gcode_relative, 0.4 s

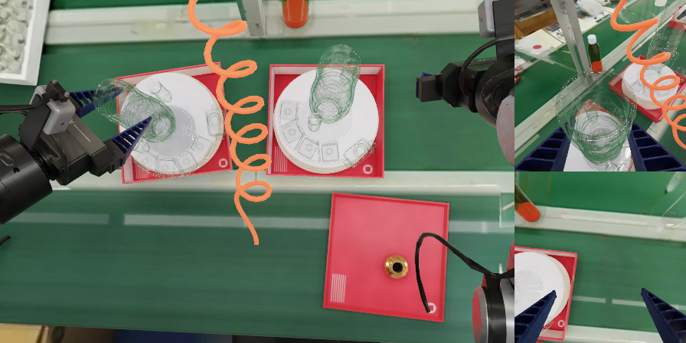R 535 -235 238, 54 5 -84, 12 -99 2, 103. L 465 250 301, 64 -59 -50, -71 -70 -7, 60. Camera 306 7 852, 12 10 -99, 2 -99 -10

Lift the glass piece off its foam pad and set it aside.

T2 G91 G1 X0.6 Y0.9 Z16.1 A-2.3 B4.1 C0.1 S40.4
